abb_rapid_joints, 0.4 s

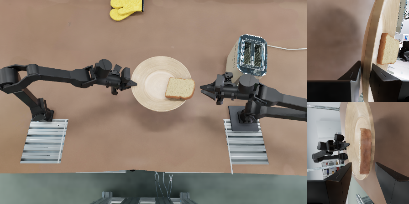R joints 70 32 20 -8 -4 87, 82 -264 192, 26 90 -35, -7 -34 -94, 35. L joints -70 99 55 14 14 -83, 131 58 134, 7 -87 -49, 5 -48 87, 6. Camera -274 -25 946, 36 -1 -93, 1 -100 2
T_ROB_R: MoveAbsJ [69.7,32.3,20.2,-8.4,-3.9,86.9], vmax, fine, tool0;
T_ROB_R: g_MoveTo 34.8;
T_ROB_L: MoveAbsJ [-69.5,99.2,55.0,14.3,13.9,-82.5], vmax, fine, tool0;
T_ROB_L: g_MoveTo 6.2;

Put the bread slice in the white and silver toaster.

T_ROB_R: MoveAbsJ [69.6,36.3,19.5,-3.7,-4.1,86.8], vmax, fine, tool0;
T_ROB_R: g_MoveTo 35.4;
T_ROB_L: g_MoveTo 0.0;
